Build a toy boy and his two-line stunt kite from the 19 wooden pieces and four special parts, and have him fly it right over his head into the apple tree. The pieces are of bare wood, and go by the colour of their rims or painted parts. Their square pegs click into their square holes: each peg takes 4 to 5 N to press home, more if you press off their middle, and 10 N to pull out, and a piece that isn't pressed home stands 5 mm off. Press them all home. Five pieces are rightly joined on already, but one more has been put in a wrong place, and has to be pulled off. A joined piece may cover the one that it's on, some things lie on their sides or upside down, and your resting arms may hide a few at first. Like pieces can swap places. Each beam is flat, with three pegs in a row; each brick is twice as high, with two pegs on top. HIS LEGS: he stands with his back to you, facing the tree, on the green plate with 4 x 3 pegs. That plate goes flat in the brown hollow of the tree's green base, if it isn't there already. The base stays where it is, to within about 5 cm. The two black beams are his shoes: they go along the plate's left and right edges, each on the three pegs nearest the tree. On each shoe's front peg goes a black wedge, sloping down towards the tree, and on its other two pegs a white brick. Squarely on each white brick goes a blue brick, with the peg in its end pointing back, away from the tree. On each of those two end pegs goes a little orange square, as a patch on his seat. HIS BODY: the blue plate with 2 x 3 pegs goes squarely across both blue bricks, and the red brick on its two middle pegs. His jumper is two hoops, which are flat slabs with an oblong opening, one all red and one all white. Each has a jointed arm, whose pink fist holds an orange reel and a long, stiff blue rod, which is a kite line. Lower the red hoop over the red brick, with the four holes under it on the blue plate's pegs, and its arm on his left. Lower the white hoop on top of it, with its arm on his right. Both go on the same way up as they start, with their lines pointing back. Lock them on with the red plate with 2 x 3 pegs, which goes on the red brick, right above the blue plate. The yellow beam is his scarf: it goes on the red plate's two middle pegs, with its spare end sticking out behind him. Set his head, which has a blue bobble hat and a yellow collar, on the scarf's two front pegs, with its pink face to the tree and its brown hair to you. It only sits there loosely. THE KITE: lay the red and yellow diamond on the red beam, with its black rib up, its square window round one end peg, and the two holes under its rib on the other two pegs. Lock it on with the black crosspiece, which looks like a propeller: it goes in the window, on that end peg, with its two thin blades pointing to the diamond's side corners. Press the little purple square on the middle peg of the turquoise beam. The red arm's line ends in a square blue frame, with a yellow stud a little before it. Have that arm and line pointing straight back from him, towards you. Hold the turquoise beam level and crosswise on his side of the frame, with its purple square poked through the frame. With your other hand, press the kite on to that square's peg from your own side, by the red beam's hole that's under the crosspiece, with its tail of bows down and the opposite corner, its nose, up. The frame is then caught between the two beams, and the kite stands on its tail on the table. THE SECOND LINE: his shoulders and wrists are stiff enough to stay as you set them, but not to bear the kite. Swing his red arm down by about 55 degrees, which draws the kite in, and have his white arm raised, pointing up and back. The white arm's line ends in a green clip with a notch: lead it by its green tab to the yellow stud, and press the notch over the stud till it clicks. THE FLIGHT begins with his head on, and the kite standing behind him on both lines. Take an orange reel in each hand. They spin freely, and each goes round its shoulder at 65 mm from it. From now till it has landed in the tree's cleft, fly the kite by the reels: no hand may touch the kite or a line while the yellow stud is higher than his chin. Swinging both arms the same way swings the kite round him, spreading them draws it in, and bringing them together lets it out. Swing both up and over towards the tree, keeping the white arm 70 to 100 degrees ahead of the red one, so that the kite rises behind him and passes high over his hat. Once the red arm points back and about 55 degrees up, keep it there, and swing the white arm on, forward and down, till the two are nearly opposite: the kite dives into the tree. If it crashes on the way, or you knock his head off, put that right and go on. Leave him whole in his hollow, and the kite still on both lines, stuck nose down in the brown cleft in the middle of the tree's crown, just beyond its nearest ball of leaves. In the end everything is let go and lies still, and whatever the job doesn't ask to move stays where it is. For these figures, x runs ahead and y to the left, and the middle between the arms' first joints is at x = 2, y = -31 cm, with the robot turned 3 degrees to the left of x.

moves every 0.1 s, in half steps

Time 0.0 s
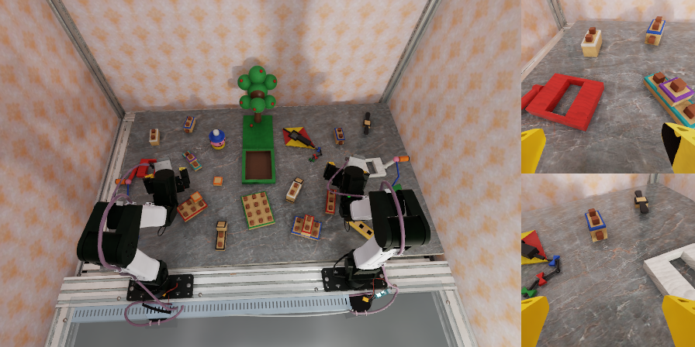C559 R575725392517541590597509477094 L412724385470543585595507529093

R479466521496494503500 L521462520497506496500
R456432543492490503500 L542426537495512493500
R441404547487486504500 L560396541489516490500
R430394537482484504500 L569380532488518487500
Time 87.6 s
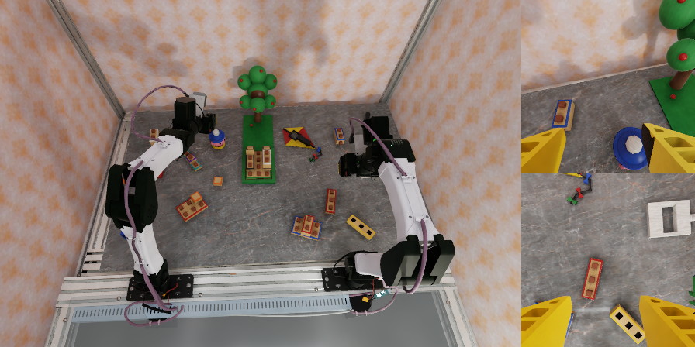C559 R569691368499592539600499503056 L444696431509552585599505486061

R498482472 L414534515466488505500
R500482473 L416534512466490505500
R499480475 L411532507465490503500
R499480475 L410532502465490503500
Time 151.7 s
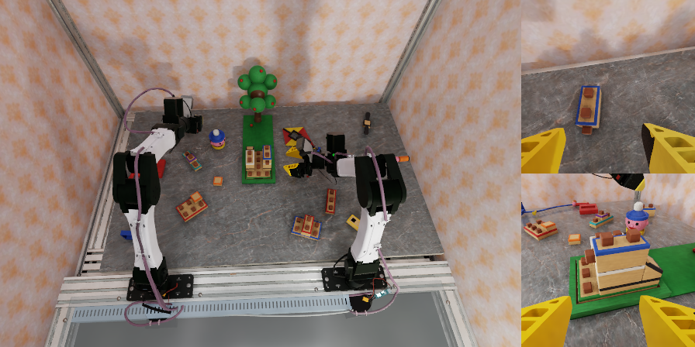C559 R519718394405526519520502598056 L429714440504562578600504492061

R501496503 L466528541496514494500
R501496503 L472526533498512495500
R501496503 L479520530498512495500
R503496504 L489506521501512494500
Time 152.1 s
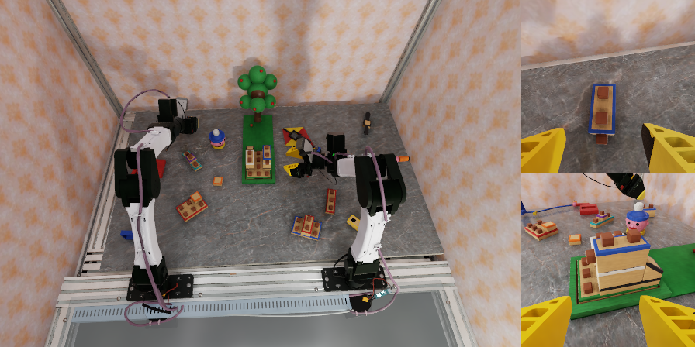C559 R519718394405525518519502598056 L422722445506565576600503490061

R503496504 L496498521503512495500
R503496504 L500498518504510496500
R501498503 L499500520504508496500
R501496503 L499502520504508497500
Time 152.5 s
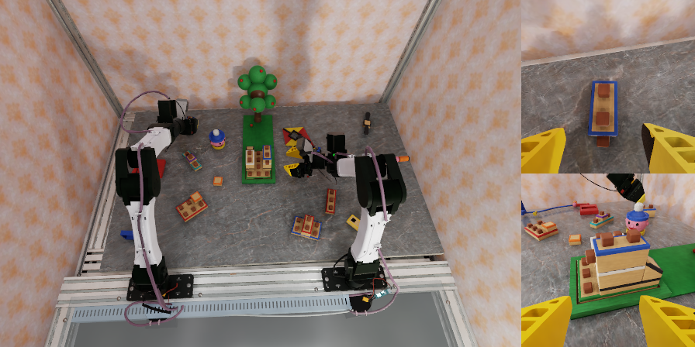C559 R520718394405525518519502598056 L422725446507566575599502489061

R501498503 L497498523504508496500
R501498503 L496494525506508496500
R501498503 L495492524506508496500
L496490521506508496500
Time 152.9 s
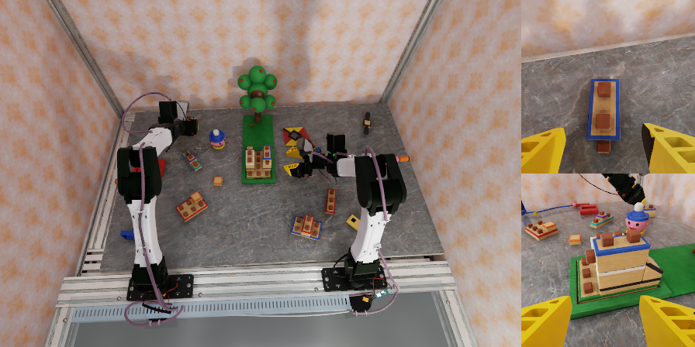C559 R520718394405525518519502598056 L422728447507567574599502489061

R501498503 L497486519506508496500
R501498503 L498482517508506497500
R501498503 L498478517508506497500
L498478517508506497500
L498478517508506497500
L498478517508506497500
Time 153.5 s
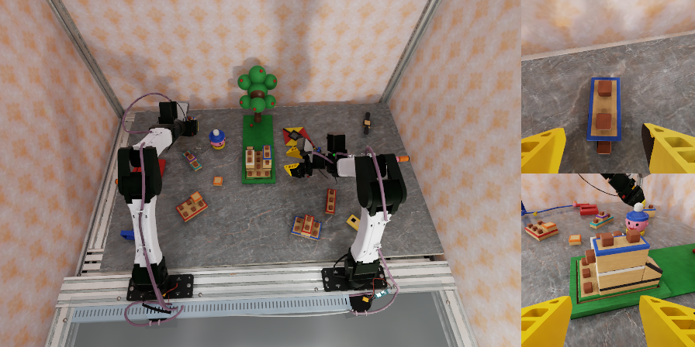C559 R520718394405525518519502598056 L421729447507567574599501489061

L498478517509506496500
L497482514508506497500
L499488511505504498500
L502490510505504498500
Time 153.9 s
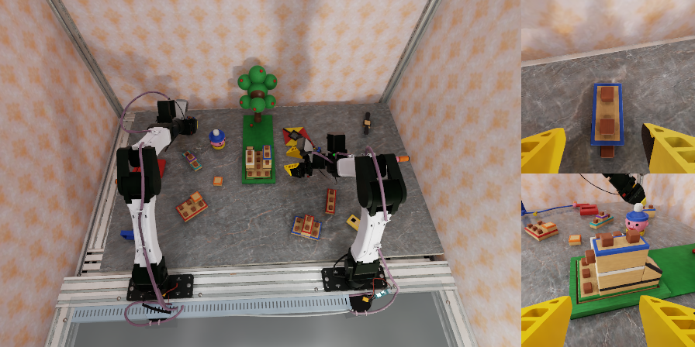C559 R520718394405525518519502598056 L421727448509566575599501488061

L503490508505504498500
L503490508505504498500
L503490508505504498500
L502490510
L502490510
L500490509
L500492509
L500492509
L500492509
L500490509
L500490509
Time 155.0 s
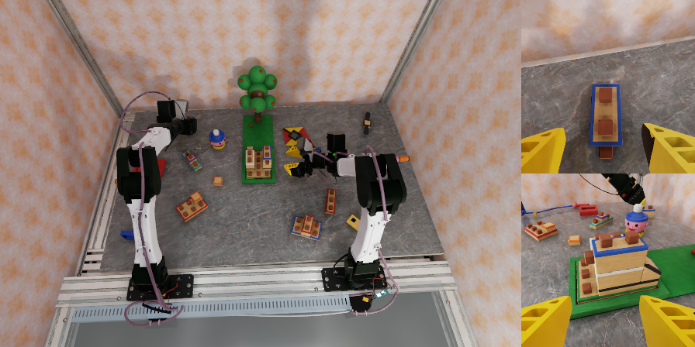C559 R520718394405525519519501598056 L421727448510566575599501487061

L500492509
L501492507
L501492507
L501492507
L501492507
L501492507
L499494506
L499494506
L501506512
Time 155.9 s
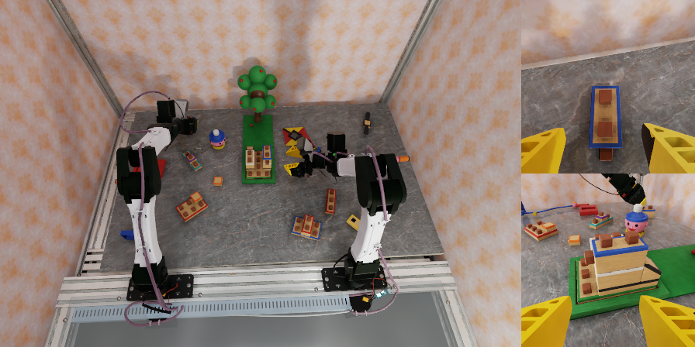C559 R520718394405525519519501598056 L421727449510565575599500486061

L503518517
L503528521503504499500
L505534522
L504518515
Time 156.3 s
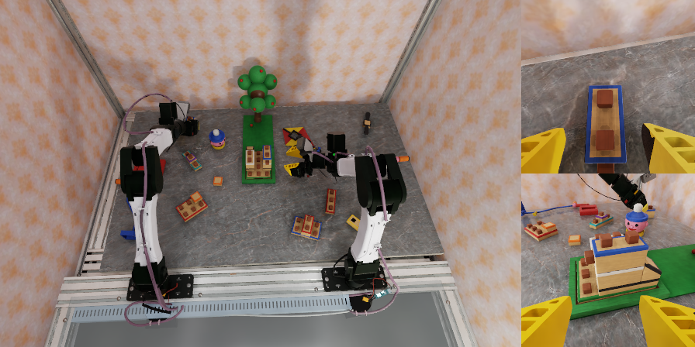C559 R520718394405525518519501598056 L422733451511566575599500485061

L504510515
L503504517
L504506520505502498500
L504508513
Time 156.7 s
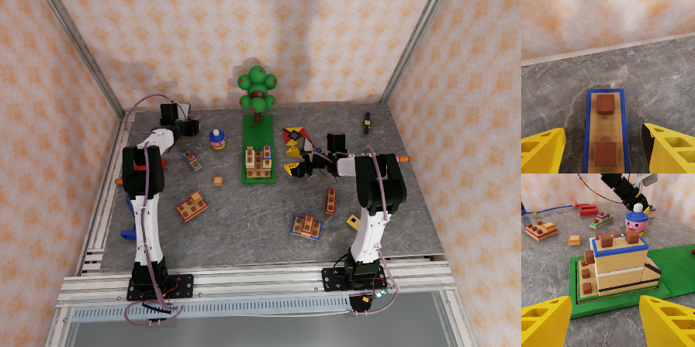C559 R520718394405525518519501598056 L422735453511565575599500485061

L504510509
L504508511
L504506513504504497500
L506508514
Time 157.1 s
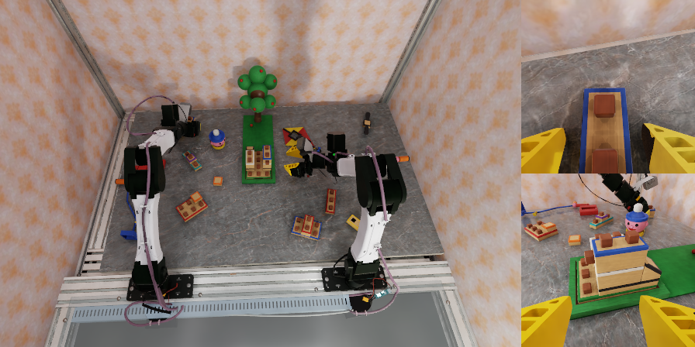C559 R520718394405525518519501598056 L422737454512565575599500485061

L505508512
L503504508
L501498507
L502494505
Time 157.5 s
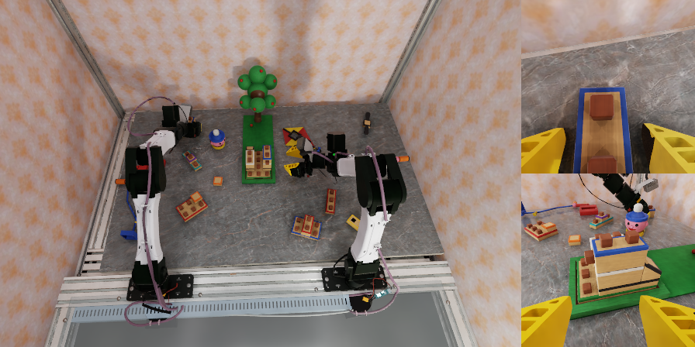C559 R520718394405525518519501598056 L422739454513565575599499484061

L502494505
L500494504
L502494505
L500494504
L500496504
L500496504
L500496504
L500496504
L500496504
L500496504
L500496504
L501498503
hold
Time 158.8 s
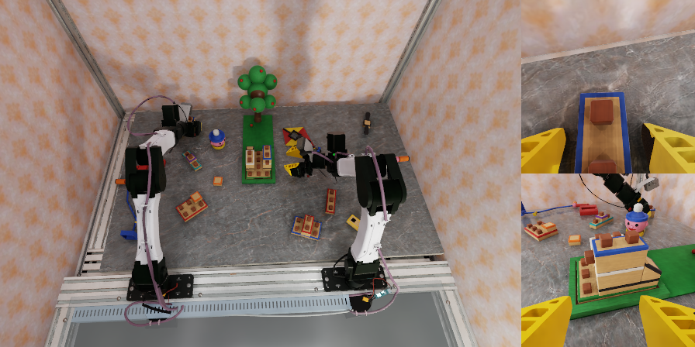C559 R520718394405525518519501598056 L423738455513564576599499483061

hold
L500500500500500500460
L500500500500500500460
L500500500500500500460
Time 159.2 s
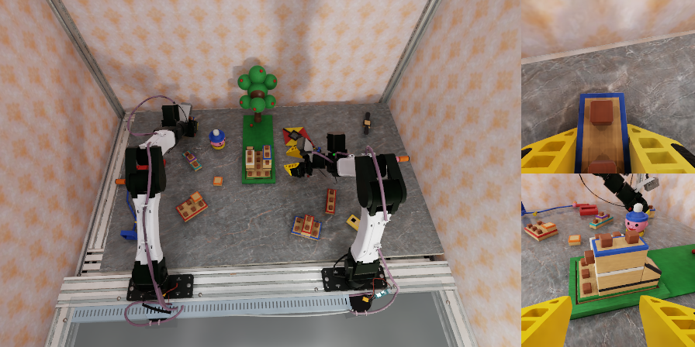C559 R520718394405525518519501598056 L423738455514564576599499483031

L500500500500500500470
L500500500500500500470
L500500500500500500470
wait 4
L501474503502500501490
L503448504506498501490
L504422504508498502490
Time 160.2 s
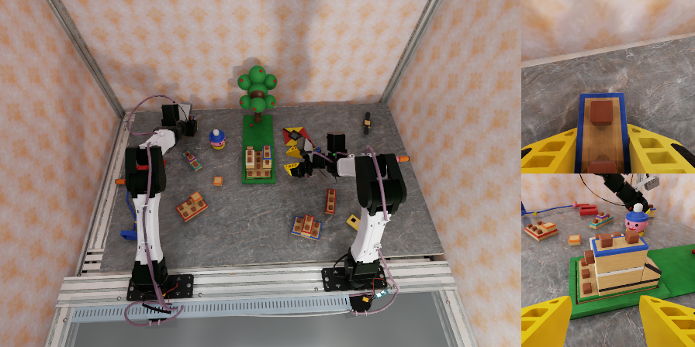C559 R520718394405525518519501598056 L423737455514563576599499483031

L505402503508498502490
L516370495511494505490
L529340483512488508490
L522350482510488507490
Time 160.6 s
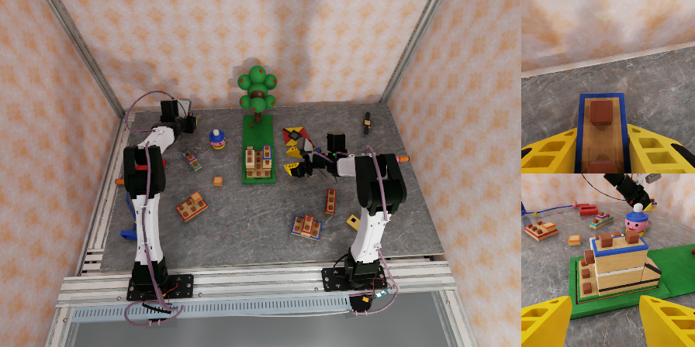C559 R520718394405525518519501598056 L423730456511563577599501485031

L534340472512486508490
L540346460509484509490
L537346447508478511490
L537336436509476509490
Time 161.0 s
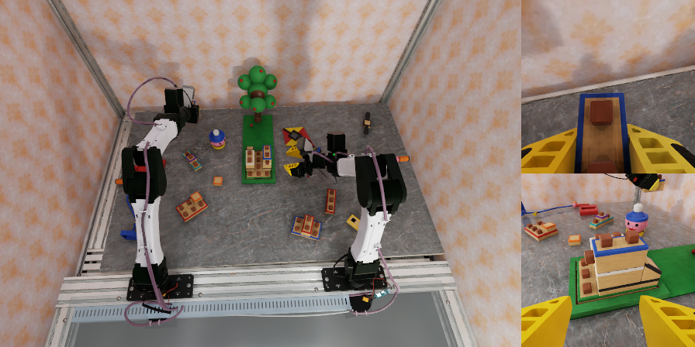C559 R520718394405525518519501598056 L428714454506559581599507488031

L537344427509476509490
L533360420506474505490
L544412421499478502490
L554456422494480499490
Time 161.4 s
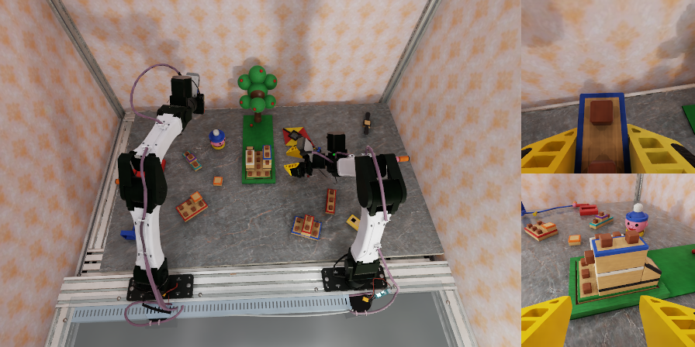C559 R520718394405525518519501598056 L437692448499552585599510495031

L553488430490484497490
L556504432489486495490
L556498432492486494490
L554488431495486493490
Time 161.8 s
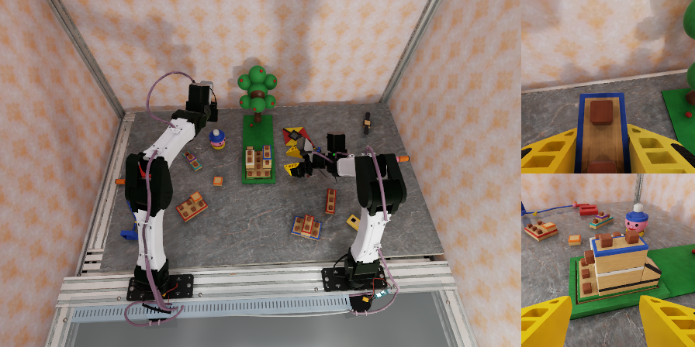C559 R520718394405525518519501598056 L450698440498558581600509496031

L559476427497488492490
L562472426499488493490
L557472426499488493490
L554476422499488493490
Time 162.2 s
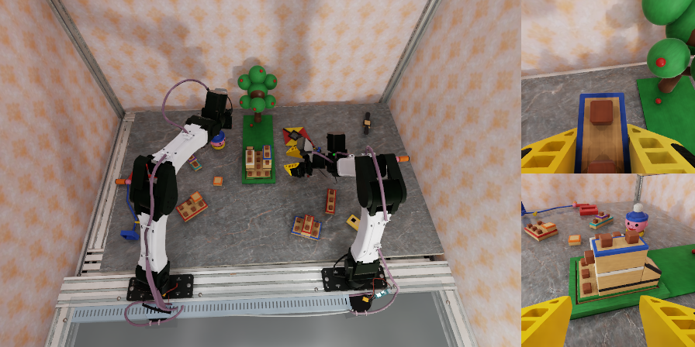C559 R520718394405525518519501598056 L462700433500560580600505496031

L550482418499486493490
L547484419498486495490
L545480419500486496490
L544478417501486494490
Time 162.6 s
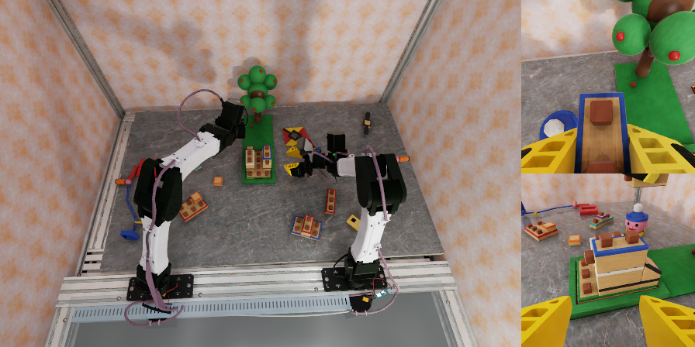C559 R520718394405525518519501598056 L474704424501562578600503496031

L537480416500486496490
L537478413500486496490
L533478411502486496490
L528482413502486496490
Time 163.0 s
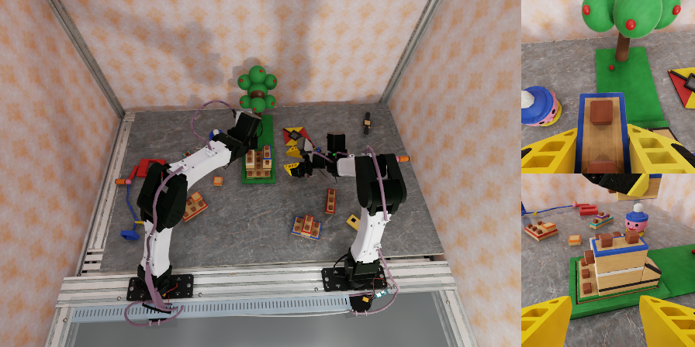C559 R520718394405525518519501598056 L485706414503564577600500496031

L519488418502486496490
L511490429504486497490
L494484445503486499490
L484486465504486500490
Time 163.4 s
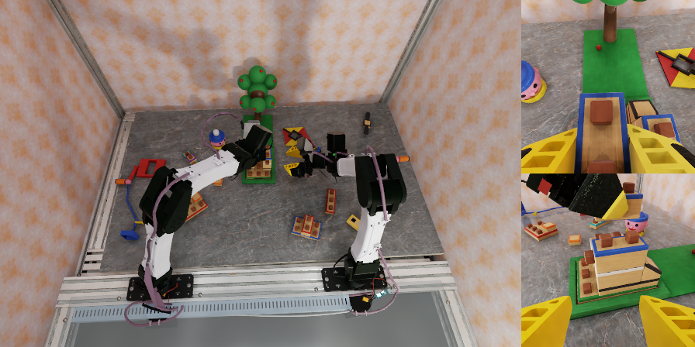C559 R520718394405525518519501598056 L490710406503565576600499497031

L480486477506488501490
L477496479505488503490
L480490481506490501490
L485488486506490501490
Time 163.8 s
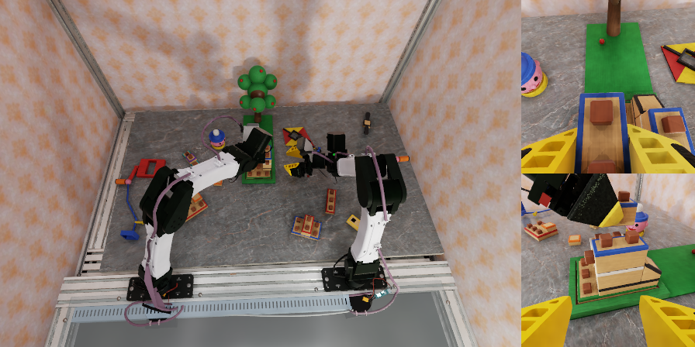C559 R520718394405525518519501598056 L489713405501566575600500498031

L487488487506490501490
L487494487506492501490
L487500487505492503490
L485506486504492502490
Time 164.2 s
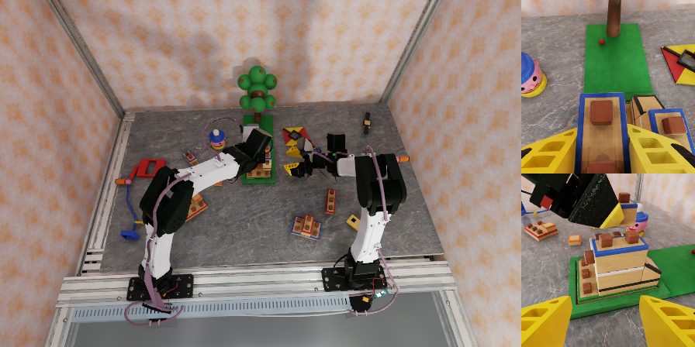C559 R520718394405525518519501598056 L489713405501565576600499499031

L487508487503492504490
L487506487503492504490
L485504486503492504490
L486506484503492504490
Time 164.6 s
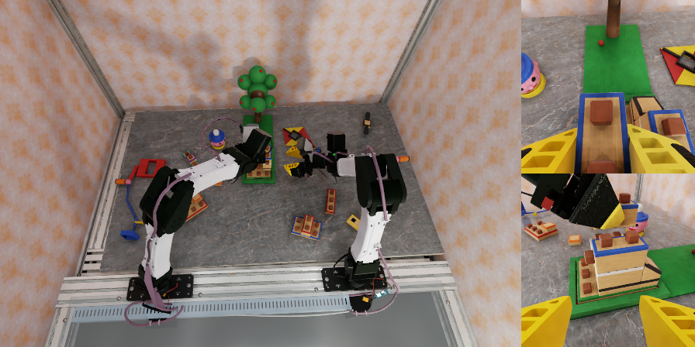C559 R520718394405525518519501598056 L490714405502565576600499499031

L486506484502492505490
L486504484502492505490
L485502486502492505490
L485502486502492505490
L485502486502492505490
L485502486502492505490
L485502486502492505490
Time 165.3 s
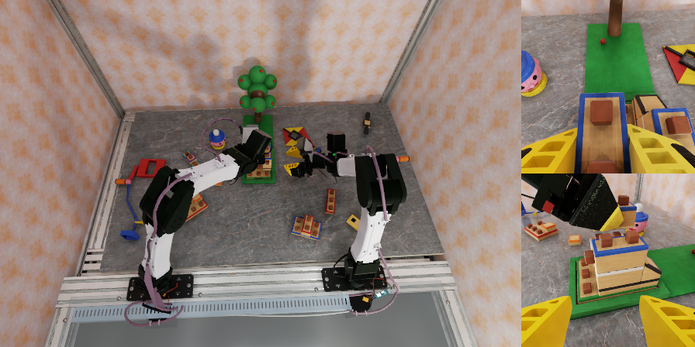C559 R520718394405525518519501598056 L489715405500565576600500500031

L489500486503492504490
L495494488
L496490494
L496486498
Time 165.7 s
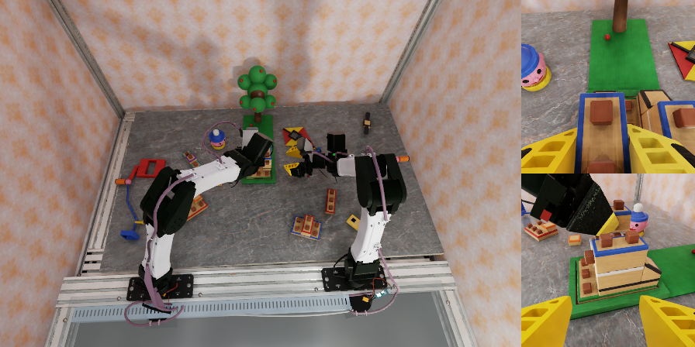C559 R520718394405525518519501598056 L488716403498565576600502502031

L496488498
L496488498
L496488498
L496488498
L496488498
L497488496
L497488496
L499488497
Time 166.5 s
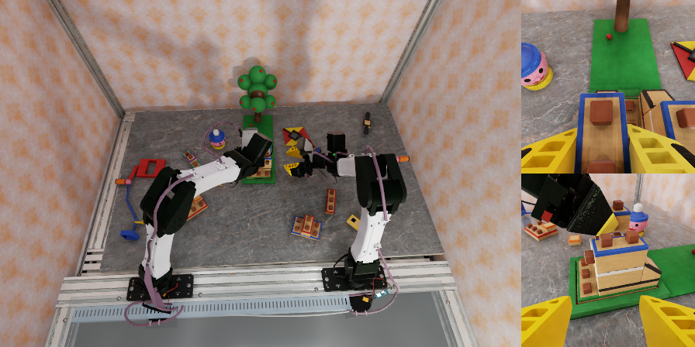C559 R520718394405525518519501598056 L488716403497565576600502503031

L498486499
L501486498
L499492497
L499502497500500500490
L499506497
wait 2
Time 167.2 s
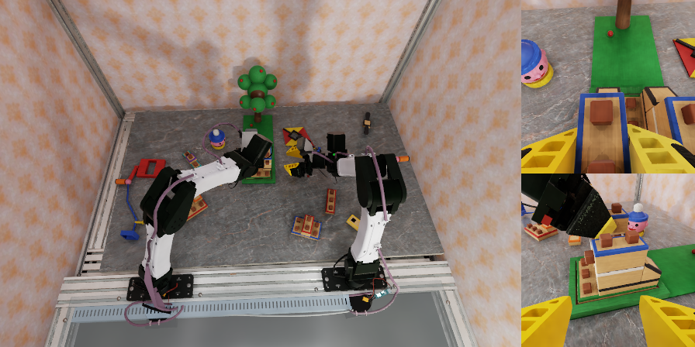C559 R520718394405525518519501598056 L487717403496565576600502503031

hold
hold
hold
hold
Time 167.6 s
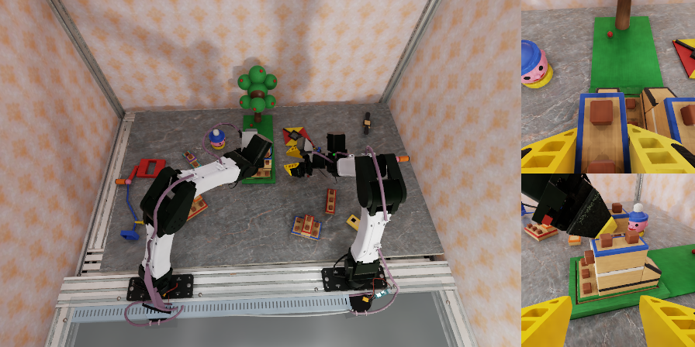C559 R520718394405525518519501598056 L488717403497565576600502503031

hold
hold
hold
hold
L503500499
L504500500502502501490
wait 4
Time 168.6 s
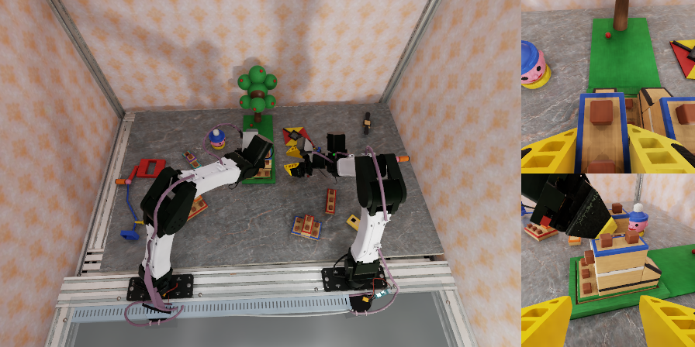C559 R520718394405525518519501598056 L488717403497564577600501503031

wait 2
L498502499
L497502501
L497502501
hold
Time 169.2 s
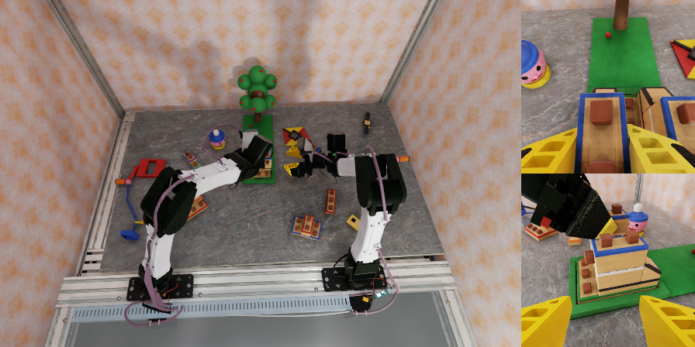C559 R520718394405525518519501598056 L488717403497564577600502503031

hold
hold
hold
hold
hold
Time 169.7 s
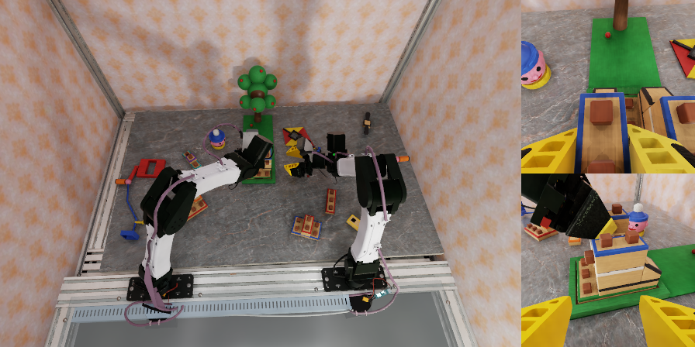C559 R520718394405525518519501598056 L488717403497564577600502502031

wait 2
L497504501
L497508501503500499490
L498512499
L500512500504502497490
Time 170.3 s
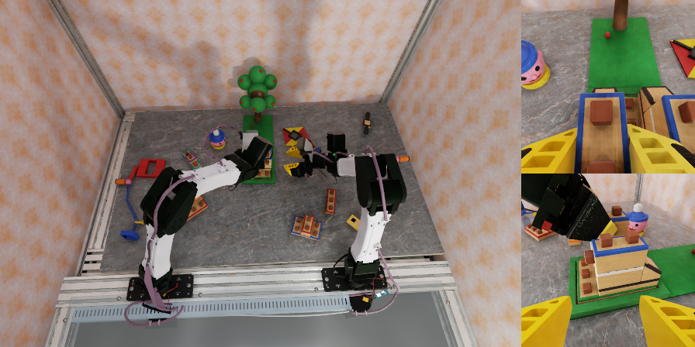C559 R520718394405525518519501598056 L488718403497563578600502502031

L500508500
L499508497
L502504496
L502504496
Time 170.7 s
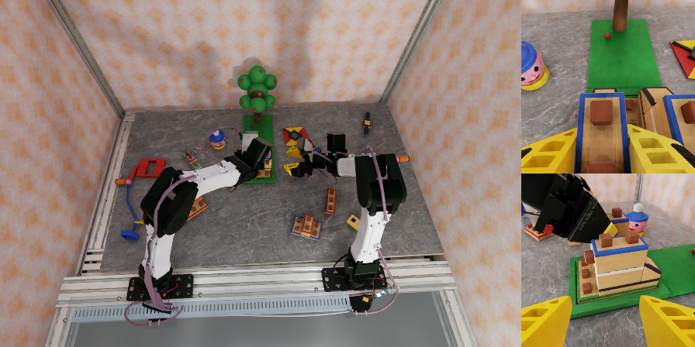C559 R520718394405525518519501598056 L488719403498562579600501502031

L502504496
L502502496
L502504496
L501504498
L502502496
L502502496
L502502496
L502502496
L502504496
L501506498
L500510500496500500490
L500512500
L500514500494500499490
L496542491486502502490
L492568480475504505490
L487594471467506508490
L482616460460508513490
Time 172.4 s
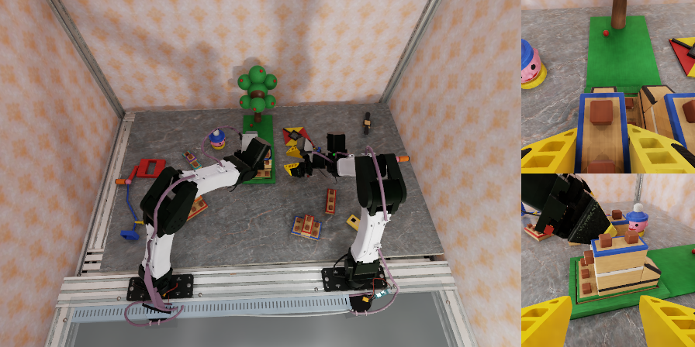C559 R520718394405525518519501598056 L488720403499563578600500501031

L475638447454508517490
L474634449454506517490
L474634449455506518490
L469656437447508521490
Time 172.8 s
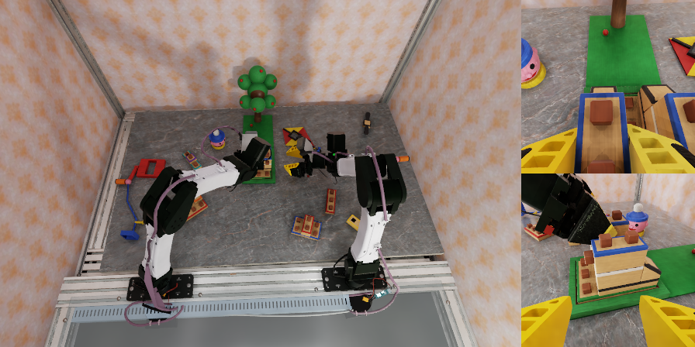C559 R520718394405525518519501598056 L488720403500563577600500500031

L469656437447508521490
L470654438447508521490
L470652438449508522490
L469652437449508522490
L470652438449508522490
L469652437449508522490
L470652438449508522490
L470652438449508522490
L469652437449508522490
L470652438449508522490
L470652438449508522490
L469652437449508522490
L469652437449508522490
L500500500500500500490
hold
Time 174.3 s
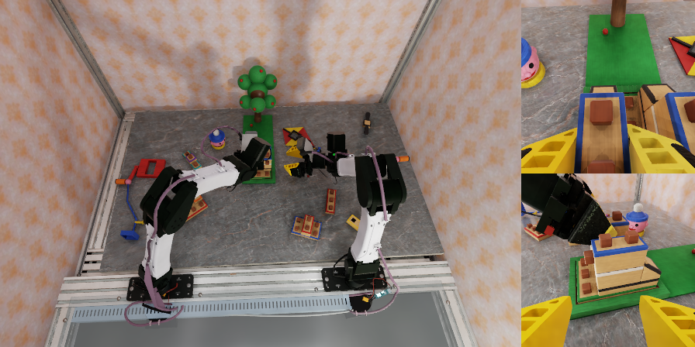C559 R520718394405525518519501598056 L488720403500564577600500500031

L499508497
L500512496
L499512497
L500518496494500504490
L498522495493498505490
L494550486483500507490
L487578476474502512490
L485592472471504513490
L481618457461506516490
L476644445453508519490
L473642446453506519490
L475640447453506519490
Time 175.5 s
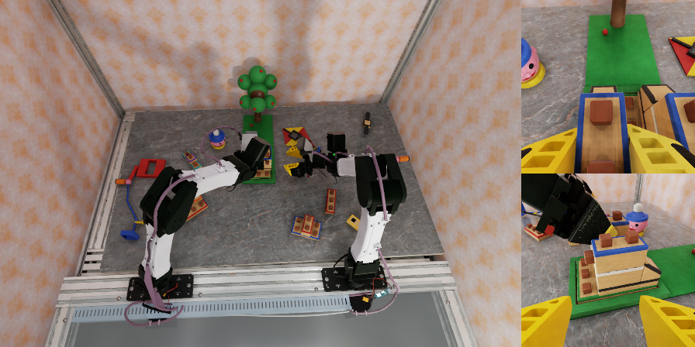C559 R520718394405525518519501598056 L488720403500564577600499500031

L475636447455506518490
L475634447455506518490
L475634447455506518490
L475634447455506518490
L475634447455506518490
L475634447455506518490
L475634447455506518490
L475634447455506518490
L475634447455506518490
L475634447455506518490
L475634447455506518490
L500500500500500500490
hold
L499506497
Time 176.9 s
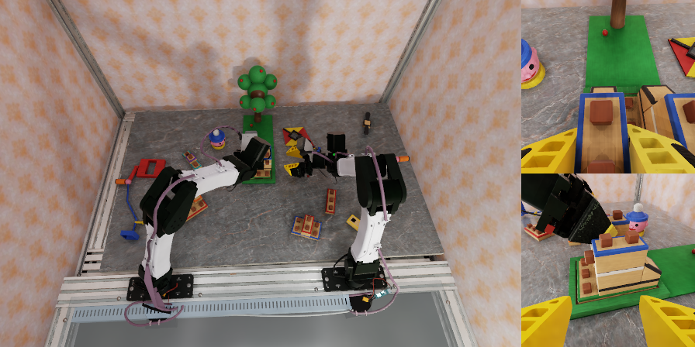C559 R520718394405525518519501598056 L488720403500564577600499500031

L500514496
L500514496
L499514497
L500518496494500504490
L500522496493500505490
L497536492487500507490
L495550488485500508490
L495550488485500508490
L495550488485500508490
L495548488485500508490
L495550488485500508490
L495548488485500508490
L495548488485502508490
L495548488485502508490
L495548488485502508490
L497548487485502508490
L497548487485502508490
L497548487485502508490
L497548487485502508490
L497548487485502508490
L495546488485502508490
L495546488486500506490
